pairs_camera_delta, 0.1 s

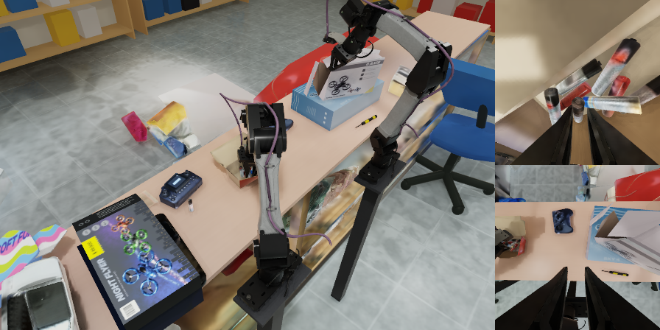R 315 -356 1241, -35 46 81, 68 -47 56, 23. L 9 35 1231, -11 81 58, 98 -1 20, 20. Camera 857, 0 -75 -66

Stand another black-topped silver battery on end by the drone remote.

R: position x=+0 y=+0 z=+0 grip=-1 | L: position x=-1 y=+0 z=-1 rotation rx=-0.7 ry=+0.0 rz=+0.0 grip=-16
